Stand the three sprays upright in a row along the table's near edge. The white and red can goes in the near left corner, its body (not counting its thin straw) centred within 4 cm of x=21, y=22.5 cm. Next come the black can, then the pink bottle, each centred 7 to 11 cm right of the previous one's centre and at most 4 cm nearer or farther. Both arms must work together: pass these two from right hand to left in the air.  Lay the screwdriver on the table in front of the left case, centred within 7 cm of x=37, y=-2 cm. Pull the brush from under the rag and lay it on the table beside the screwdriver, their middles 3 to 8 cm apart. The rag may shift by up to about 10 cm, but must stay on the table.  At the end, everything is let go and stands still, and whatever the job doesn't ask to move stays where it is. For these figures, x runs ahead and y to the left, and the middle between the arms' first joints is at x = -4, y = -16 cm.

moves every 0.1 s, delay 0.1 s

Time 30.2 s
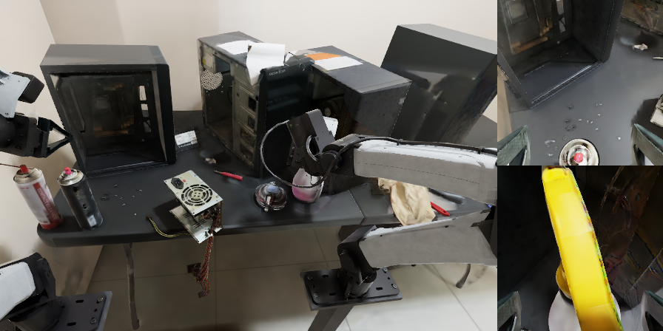C538 R551599393525548584596499472079 L408572357517555582597503478068

R502507511508500498500 L509500498498504496500
R502503508507500499500 L509499498499504497500
R502503507506500499500 L508499499499503497500
R503505506505500498500 L506499499499502498500
R503508506504500498500 L503500500
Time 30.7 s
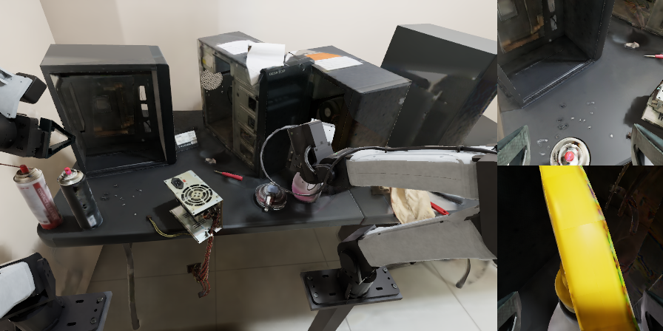C538 R551603396525542587596500472079 L411572357521556580597501475068

R504509505504500497500
R504506504504500498500
R503503502503500498500
R503500502
R503501501
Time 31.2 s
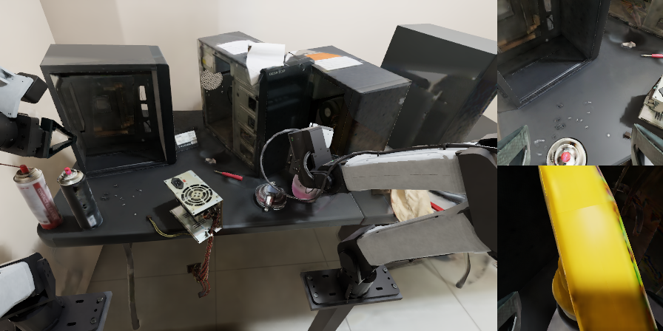C538 R552605397526539588596500472079 L411572357522556580597500474068

R503502500
R503503499
R503504499
R502503499
R501501500
